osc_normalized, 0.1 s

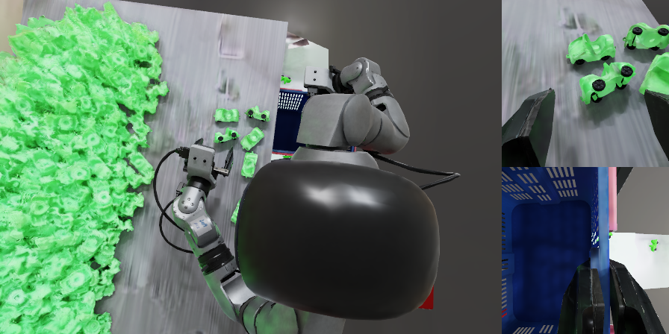R -32 -340 -56, 50 0 -87, 1 -100 0, 8. L 190 -147 45, -14 -89 -44, -99 15 3, 67. Camera 90 6 733, 2 -17 -99, -99 -12 0

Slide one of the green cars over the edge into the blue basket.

[-0.005, -0.001, 0.000, 0.002, 0.004, -0.001, 1.00, 0.000, 0.000, 0.000, 0.000, 0.000, 0.000, -0.68]
